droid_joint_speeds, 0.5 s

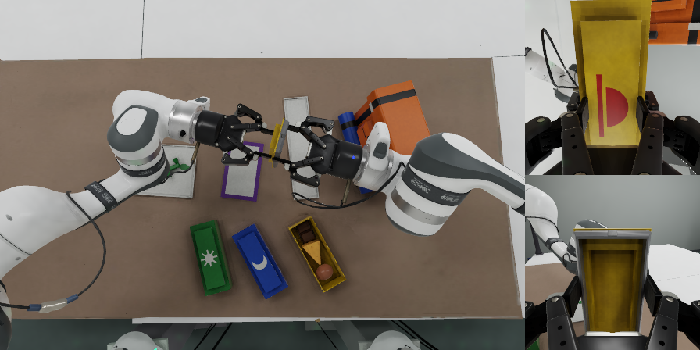R joints 121 -52 -88 -121 82 159 -140, 589 -41 292, 27 96 0, 96 -27 0, 69. L joints 23 52 -60 -90 -54 115 -64, 595 -23 252, -28 -96 1, 96 -28 2, 50. Camera 450 -11 870, 12 1 -99, -1 -100 -1

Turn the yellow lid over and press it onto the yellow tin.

[0.00, 0.00, 0.00, 0.00, 0.00, -0.01, 0.00, 0.00, 0.00, 0.00, 0.00, 0.00, 0.01, 0.00, 0.00, 0.88]
